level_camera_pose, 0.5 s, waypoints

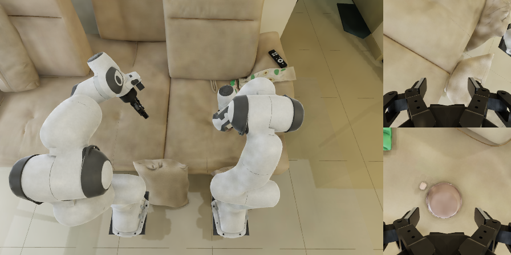R 237 1143 659, 19 98 7, 43 -2 -90, 85. L -213 898 560, 40 90 -16, 44 -34 -83, 64. Camera 1194, 2 88 47, 100 -2 0
R559786415519598507543498410085 L447724390540590484544466417064

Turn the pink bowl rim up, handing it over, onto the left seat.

R559796416522597509542499409085
